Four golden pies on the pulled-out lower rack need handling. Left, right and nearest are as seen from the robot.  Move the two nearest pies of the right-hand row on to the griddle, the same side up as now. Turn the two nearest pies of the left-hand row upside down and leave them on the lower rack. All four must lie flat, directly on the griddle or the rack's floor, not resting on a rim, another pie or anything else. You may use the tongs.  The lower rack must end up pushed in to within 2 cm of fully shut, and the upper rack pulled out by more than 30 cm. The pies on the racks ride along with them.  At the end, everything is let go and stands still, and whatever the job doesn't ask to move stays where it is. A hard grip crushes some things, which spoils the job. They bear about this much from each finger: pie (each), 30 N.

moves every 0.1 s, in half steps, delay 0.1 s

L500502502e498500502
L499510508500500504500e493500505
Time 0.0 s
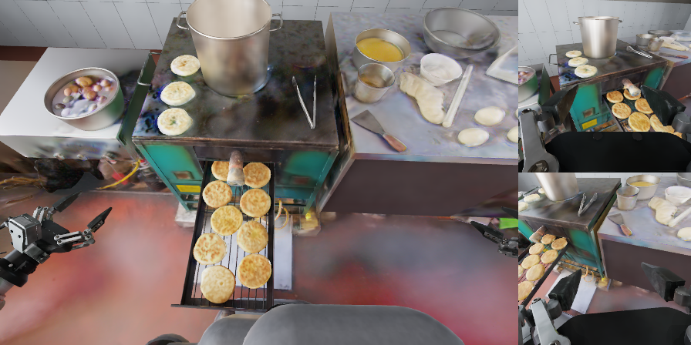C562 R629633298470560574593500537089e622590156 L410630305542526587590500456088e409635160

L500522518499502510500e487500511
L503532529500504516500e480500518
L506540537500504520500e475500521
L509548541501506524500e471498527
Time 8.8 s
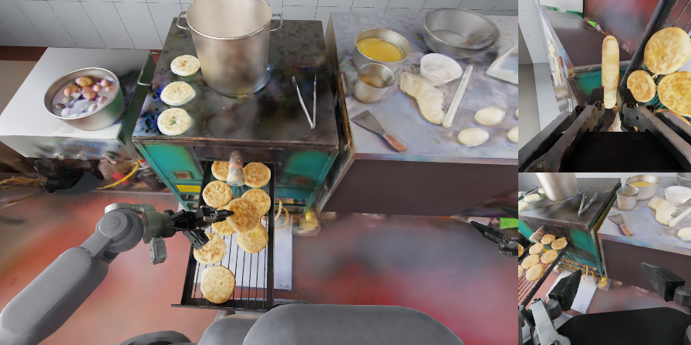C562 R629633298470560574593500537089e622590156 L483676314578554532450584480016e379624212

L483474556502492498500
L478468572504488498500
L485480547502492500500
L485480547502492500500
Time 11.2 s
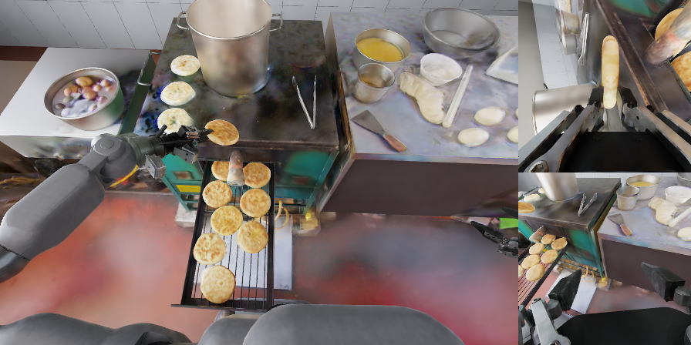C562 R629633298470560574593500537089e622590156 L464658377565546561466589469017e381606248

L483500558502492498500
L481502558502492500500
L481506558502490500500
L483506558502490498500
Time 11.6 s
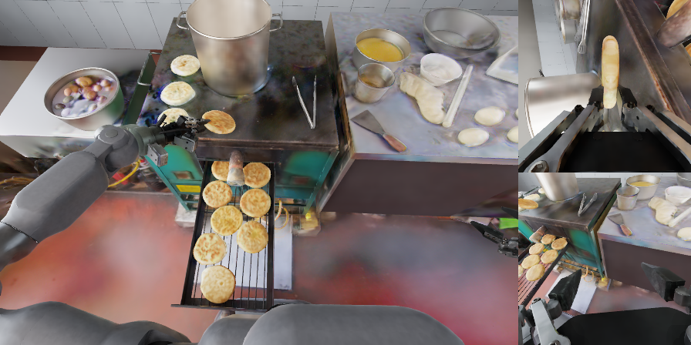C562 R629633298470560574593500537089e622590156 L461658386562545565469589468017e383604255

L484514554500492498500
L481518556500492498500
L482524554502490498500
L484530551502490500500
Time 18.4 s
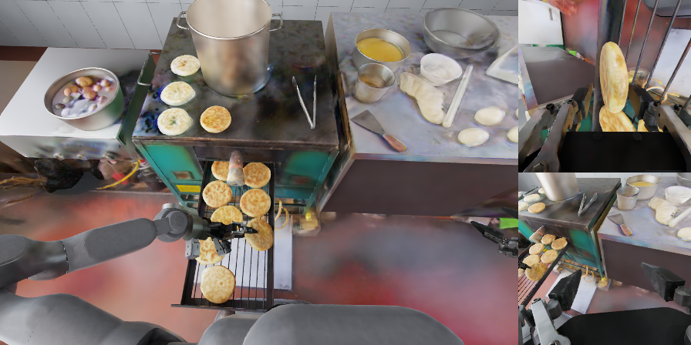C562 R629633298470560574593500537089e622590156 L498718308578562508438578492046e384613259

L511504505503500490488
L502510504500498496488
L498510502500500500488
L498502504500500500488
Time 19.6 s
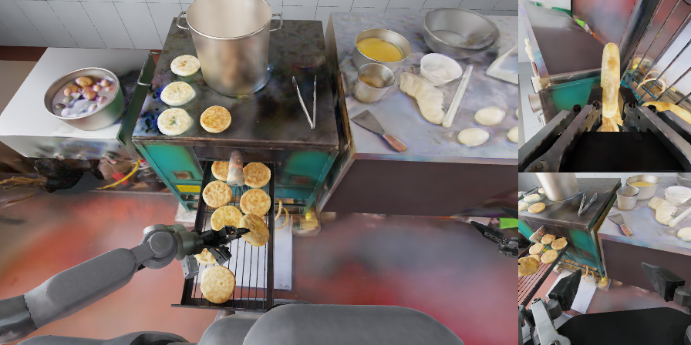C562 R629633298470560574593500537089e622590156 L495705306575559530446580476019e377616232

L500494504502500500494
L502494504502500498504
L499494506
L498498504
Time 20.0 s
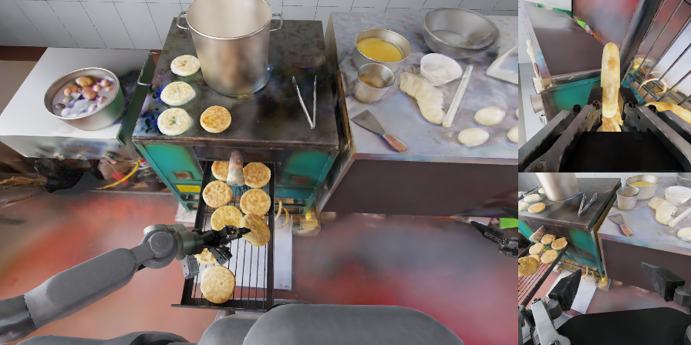C562 R629633298470560574593500537089e622590156 L495704306575559531446581477019e377616231

hold
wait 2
L499462528500496498500
L500424554502492496500
L503402577507492495500
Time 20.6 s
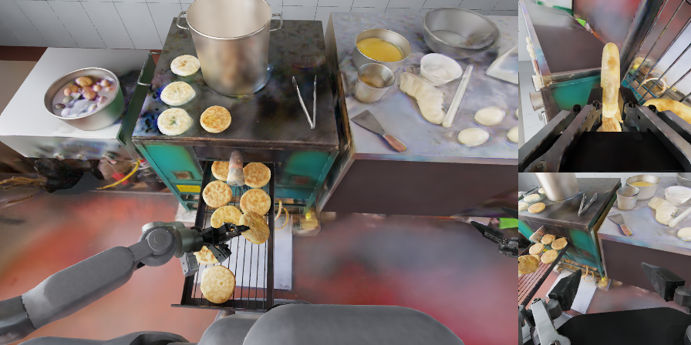C562 R629633298470560574593500537089e622590156 L494698312574558533447581475019e377616231

L505406577505492494500
L502414585506492497500
L500418589506490497500
L500424591504490496500
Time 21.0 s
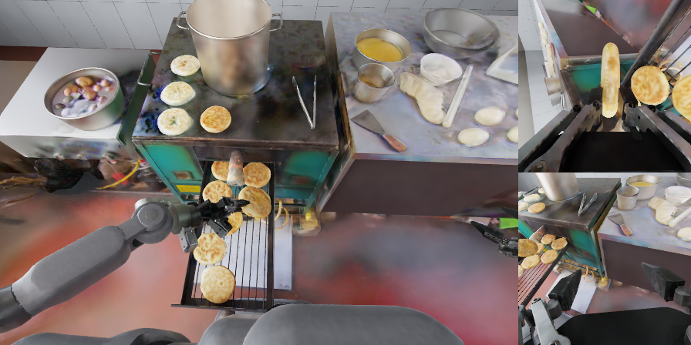C562 R629633298470560574593500537089e622590156 L495681327574555539452584473019e378613236

L499428595504490496500
L498432600504490496500
L498436602504490496500
L497450592504492496500
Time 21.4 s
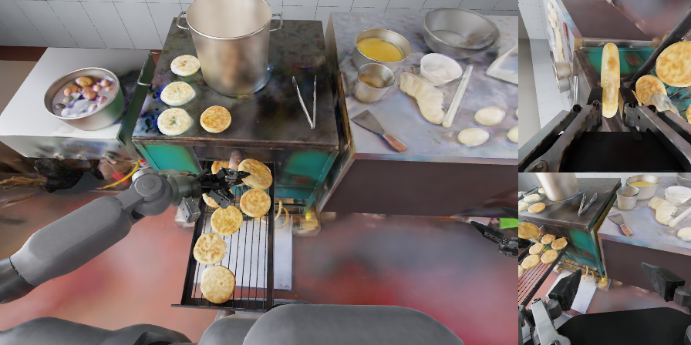C562 R629633298470560574593500537089e622590156 L495667346573552545457586472019e381607246

L497462578504494496500
L498468572502494498500
L499480546
L498484548502496498500
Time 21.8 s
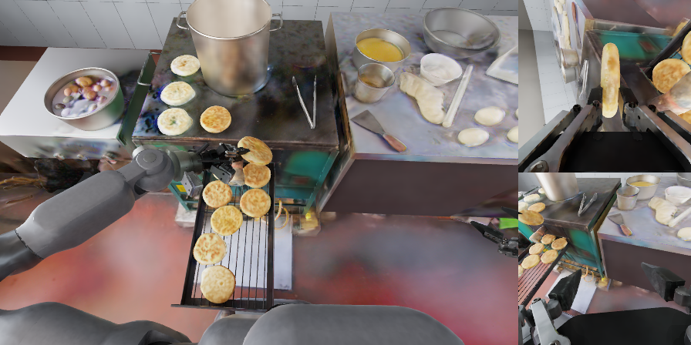C562 R629633298470560574593500537089e622590156 L495661359572549549459587473019e384602255

L501482559502494496500
L501480563502494496500
L499486558500494498500
L499490558500494498500
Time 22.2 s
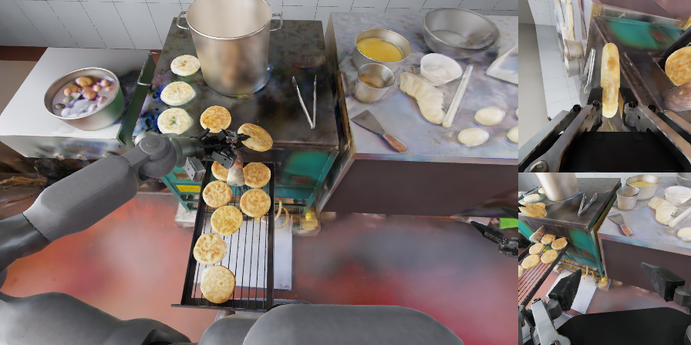C562 R629633298470560574593500537089e622590156 L495657370571548552462588472019e387600261

L501492559
L499496558502494498500
L499500560502494496500
L499504558500496496500
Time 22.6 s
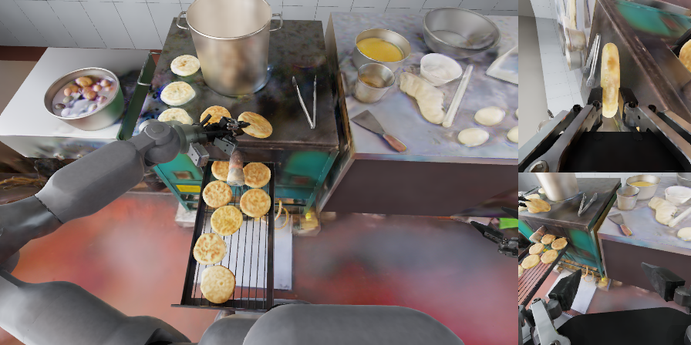C562 R629633298470560574593500537089e622590156 L495656382570545555464589472019e391599269

L497510558500494498500
L499510558502494498500
L502518555500496498500
L500524554500494498500
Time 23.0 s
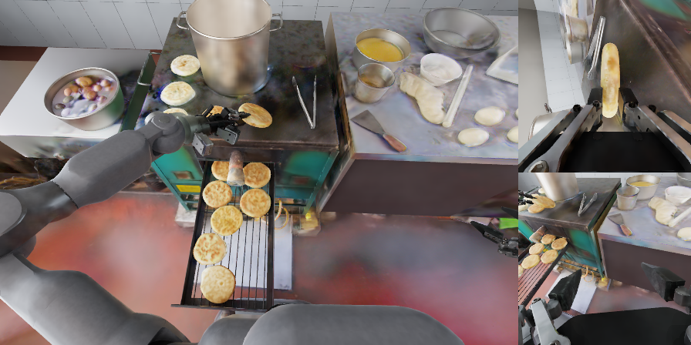C562 R629633298470560574593500537089e622590156 L495658393569544558466590472019e396599276

L498530552500494498500
L501534546500494496500
L501540528
L499542510
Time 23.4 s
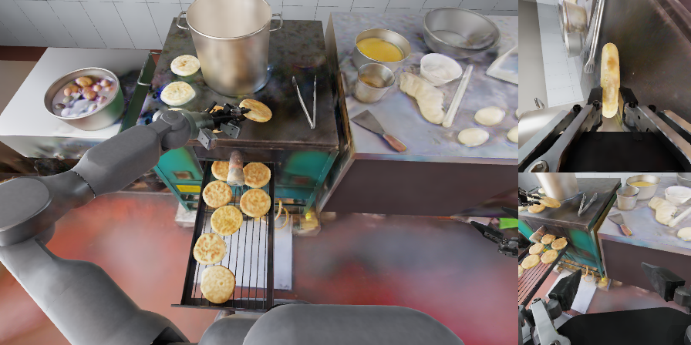C562 R629633298470560574593500537089e622590156 L495664401567542561469591471019e400601281

L500528500500500500514
L500512500500500502512
L498502496498502504524
L497502494495502506518
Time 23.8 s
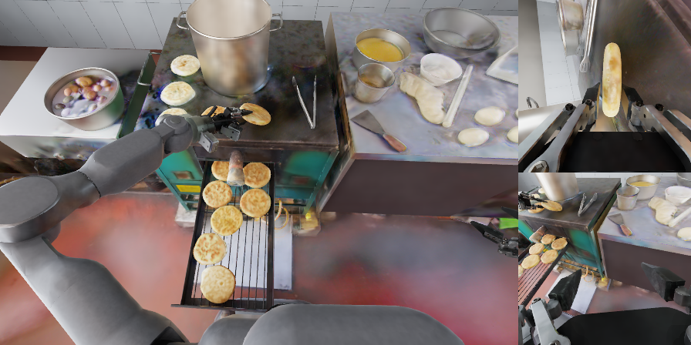C562 R629633298470560574593500537089e622590156 L494668401567543560468590471033e400603282

L487510488495500506517
L480518482493500507509
L477524475493500507505
L478518477495500506500
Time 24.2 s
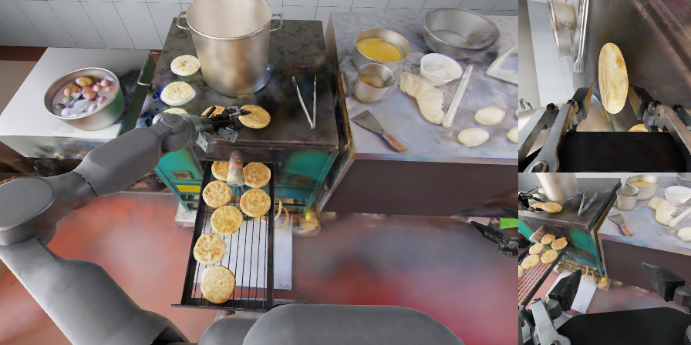C562 R629633298470560574593500537089e622590156 L491670398565548559464587467050e399602280

L478516477
L478512477
L477488475498500500526
L477466473498500500526
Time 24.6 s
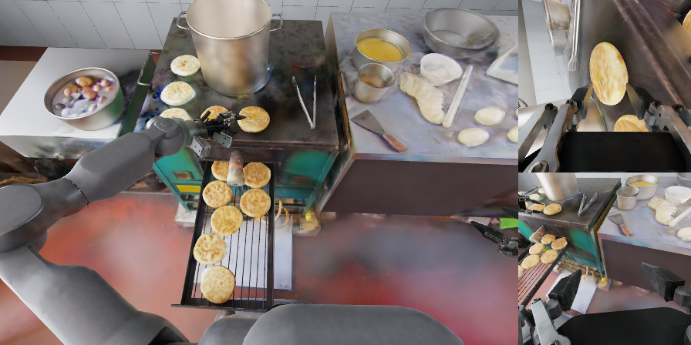C562 R629633298470560574593500537089e622590156 L486671394564550558463586466056e395601276

L482438480500500500520
L488424482500502500507
L490408461
L487404440
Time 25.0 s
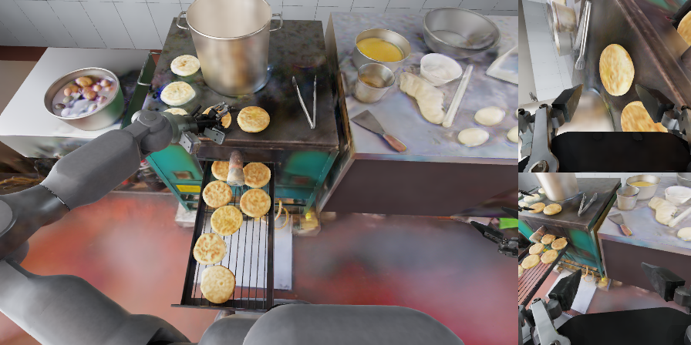C562 R629633298470560574593500537089e622590156 L482657389564551558463586466076e391598267

L490402426
L493402425
L497438453
L504478484
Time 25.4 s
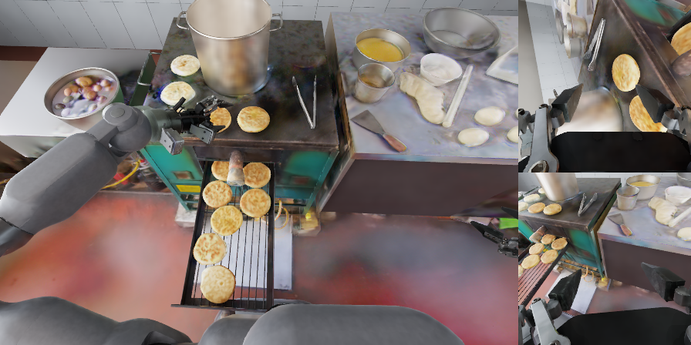C562 R629633298470560574593500537089e622590156 L479639377564550558463587467076e385597256

L505506494
L502506496
L502506498
L502506498
L500506498
L500504498
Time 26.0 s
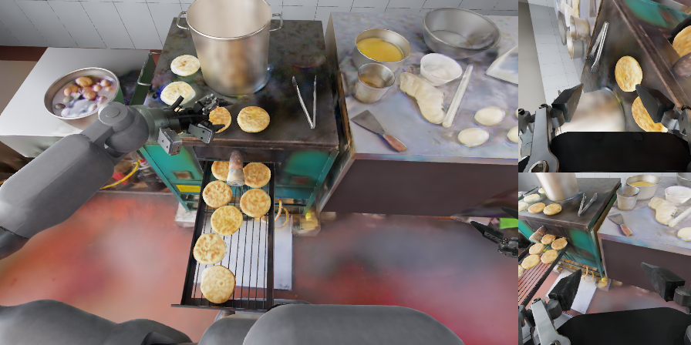C562 R629633298470560574593500537089e622590156 L480639377564550558463587466076e385597255

hold
hold
L494506503500498500500e498502498
L473524509502494500500e495510491
L444548518504488498500e488522481
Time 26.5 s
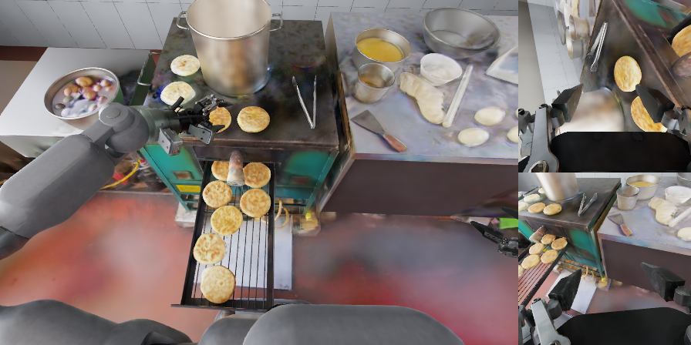C562 R629633298470560574593500537089e622590156 L478641377564550559463587467076e384599254

L409578522502482498500e481536470
L385604517502478500500e479544459
L362626506504476502500e478550449
L349648487506476505500e477552437
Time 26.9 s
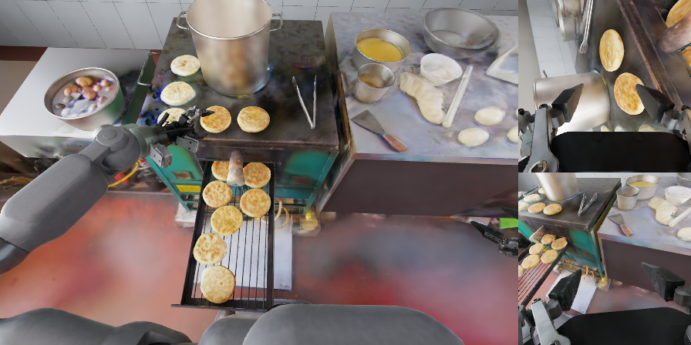C562 R629633298470560574593500537089e622590156 L457659381555547569468588466076e381606246

L342666460503476506500e480554425
L343680428501478508500e484552416
L351686394501482508500e489546406
L365688358499486510500e496540399
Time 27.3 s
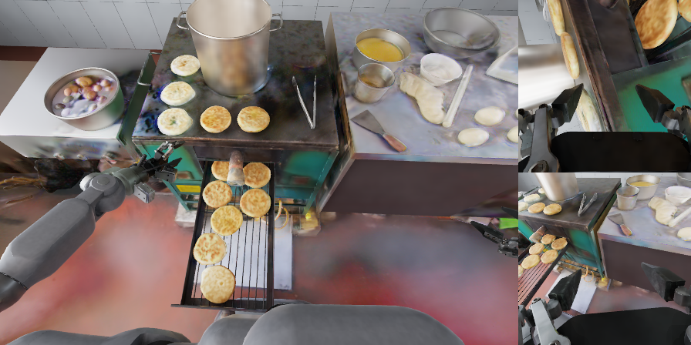C562 R629633298470560574593500537089e622590156 L427692369542546578468588465076e378615230

L384684321497490512500e502530392
L413668293495496509500e509522386
L444654268493500505500e517516387
L472628255492504503500e525502392
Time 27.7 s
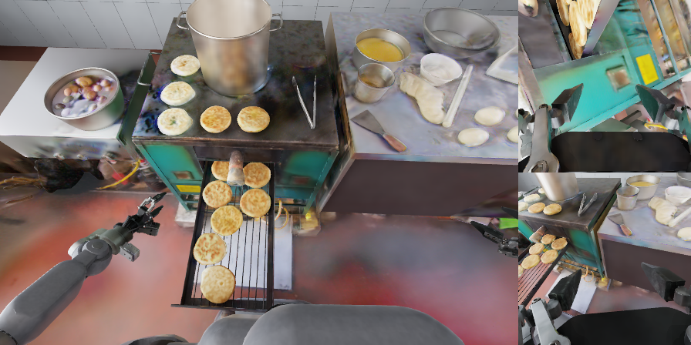C562 R629633298470560574593500537089e622590156 L409725329537549579462585464076e379620208

L499608244490508499500e530492395
L523580247491510495500e533484403
L540554255489510493500e536478412
L554530273489508491500e537472420
